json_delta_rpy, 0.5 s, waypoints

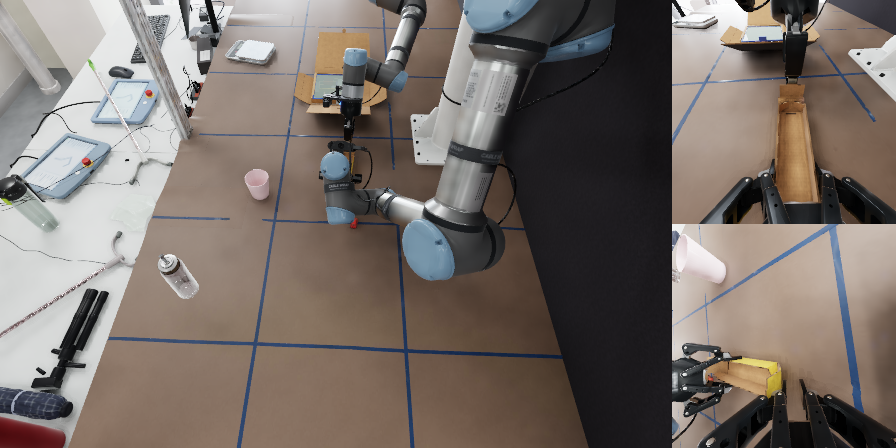R 368 73 30, 5 46 -89, -10 -88 -46, 22. L 385 223 14, -7 -57 -82, -99 11 0, 55. Camera 372 1111 1020, 2 -57 -82, -100 -3 -1

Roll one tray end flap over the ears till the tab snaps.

{"right": {"position": {"x": 0.5, "y": 21.4, "z": 12.3}, "rotation": {"roll": 7.0, "pitch": -0.6, "yaw": 0.0}}, "left": {"position": {"x": -0.1, "y": -0.1, "z": 0.1}, "grip": 0.16}}
